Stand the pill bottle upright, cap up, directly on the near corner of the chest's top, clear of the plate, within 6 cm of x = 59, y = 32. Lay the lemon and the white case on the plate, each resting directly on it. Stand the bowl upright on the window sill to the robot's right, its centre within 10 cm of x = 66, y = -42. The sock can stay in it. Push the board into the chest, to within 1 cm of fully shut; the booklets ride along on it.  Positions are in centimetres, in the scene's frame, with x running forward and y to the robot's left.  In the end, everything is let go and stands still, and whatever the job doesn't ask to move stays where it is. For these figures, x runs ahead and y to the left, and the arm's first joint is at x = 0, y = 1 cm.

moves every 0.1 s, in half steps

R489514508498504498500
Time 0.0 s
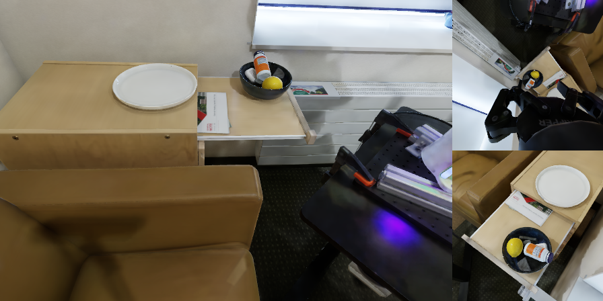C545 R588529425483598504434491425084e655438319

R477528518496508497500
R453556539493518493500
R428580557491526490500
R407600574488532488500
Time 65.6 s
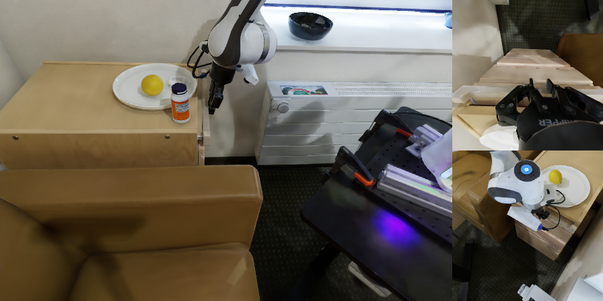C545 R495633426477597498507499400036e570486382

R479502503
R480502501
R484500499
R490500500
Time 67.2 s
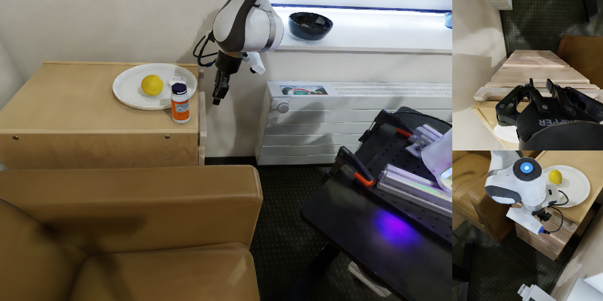C545 R500624431477597499505500400036e574478382

R587400476
R578426470499494496540
R570448467499494496540
R560470469497494495540
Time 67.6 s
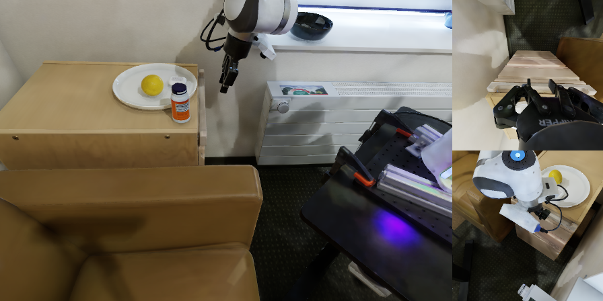C545 R505614431476597500505501400051e579469380

R551482474497494495537
R546490477497496495528
R542492479496496497519
R542494481496496497510
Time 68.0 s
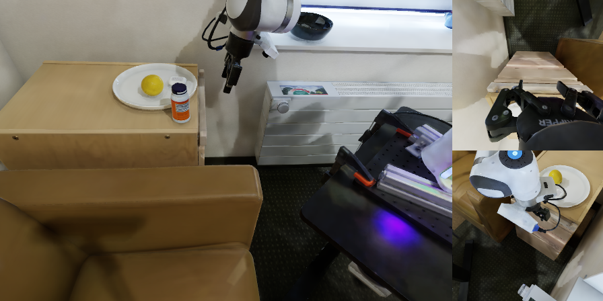C545 R506613430476597500505501400083e581467379

R539492482
R535492484
R527496484
R516498487
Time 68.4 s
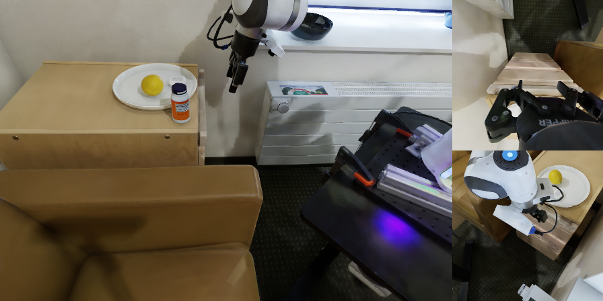C545 R511612429477597498507500400084e583465380

R508502491
R501504496
R498504502
R497504506
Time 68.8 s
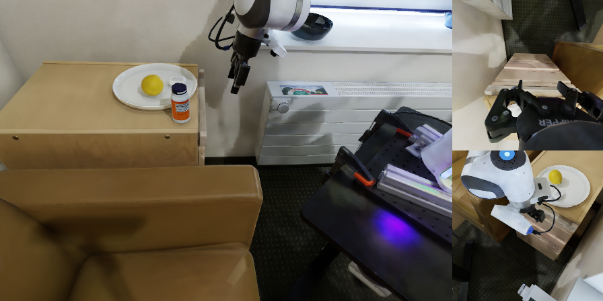C545 R511612427477597498507499400084e583464379

R497504506
R497504506
R497504506
R497504506
R497504506
R497504506
R495504503
R495504503
R495504503
R495504503
R497504504
R498504502
hold
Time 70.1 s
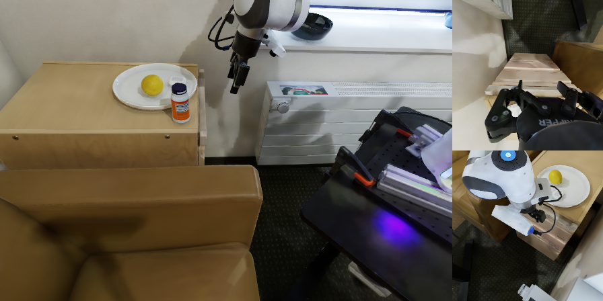C545 R511612428477597498507499400084e583464380

hold
hold
hold
hold
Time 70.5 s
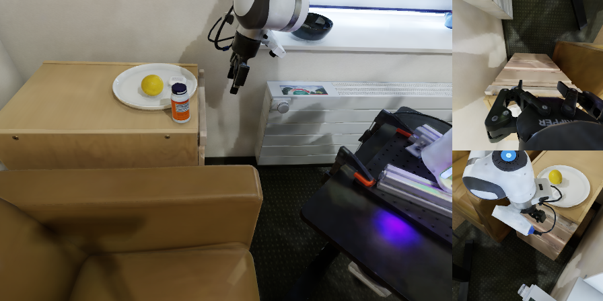C545 R511612428477597498507499400084e583465380

done
